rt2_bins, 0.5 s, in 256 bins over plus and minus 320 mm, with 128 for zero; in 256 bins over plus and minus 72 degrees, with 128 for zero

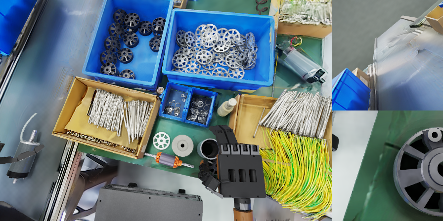R 422 -248 93, 10 33 -94, -86 50 9, 111, tips -94 -60 160, -148 -175 145, -124 -197 143, -37 -91 43, -19 -109 35. L 433 511 176, 92 2 -38, 3 -100 1, 151, tips -94 46 167, -183 207 115, -160 232 111, -37 91 43, -18 109 36. Camera 414 -128 766, 22 9 -97, 11 -99 -7

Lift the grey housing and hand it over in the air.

0 128 128 128 128 128 128 183 129 124 125 138 139 130 143 146 131 128 128 128 128 128 128 128 128 128 128 128 128 0 128 128 128 128 128 128 128 128 128 128 128 128 128 128 128
